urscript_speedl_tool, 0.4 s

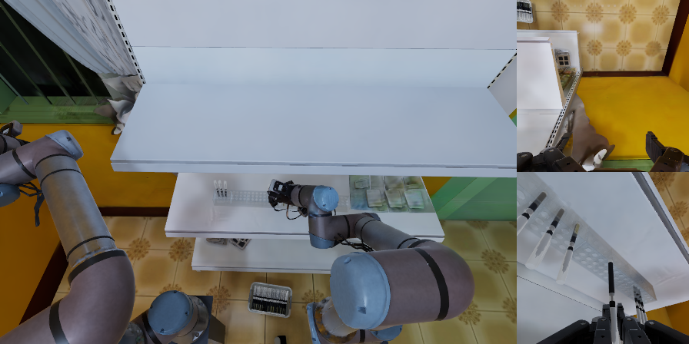R 34 926 548, -53 69 49, -69 -1 -73, 11. L -641 664 512, 0 88 48, -100 -2 3, 88. Camera 1656, -2 82 57, 100 2 0

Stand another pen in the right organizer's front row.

speedl(in_tool([0.140, -0.120, -0.135, -0.15, 0.01, -0.12]), a=5) # right
rq_move(255) # right
speedl(in_tool([0.000, 0.000, 0.000, 0.00, 0.00, 0.00]), a=5) # left
rq_move(0) # left
